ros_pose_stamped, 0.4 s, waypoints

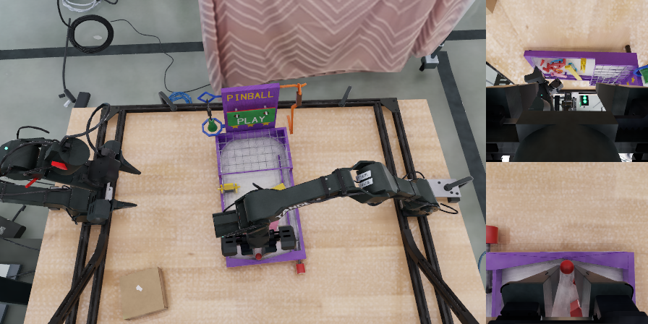R -132 -7 43, -29 -2 -96, -8 100 0, 17. L -1 291 218, -1 -73 -69, 100 -1 0, 79. Camera -312 22 997, 43 1 -90, -2 -100 -2
right_pose: {position: {x: -0.1316, y: -0.0073, z: 0.0434}, orientation: {x: 0.038, y: -0.988, z: 0.006, w: 0.149}}
right_gripper: {position: 0.0171}
left_pose: {position: {x: -0.0014, y: 0.2907, z: 0.2184}, orientation: {x: 0.652, y: 0.647, z: -0.282, w: 0.277}}
left_gripper: {position: 0.0788}

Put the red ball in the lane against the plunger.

right_pose: {position: {x: -0.1231, y: -0.0264, z: 0.0721}, orientation: {x: 0.180, y: -0.976, z: 0.010, w: 0.118}}
right_gripper: {position: 0.0118}
left_pose: {position: {x: -0.0014, y: 0.2908, z: 0.2181}, orientation: {x: 0.652, y: 0.648, z: -0.281, w: 0.276}}
left_gripper: {position: 0.0798}
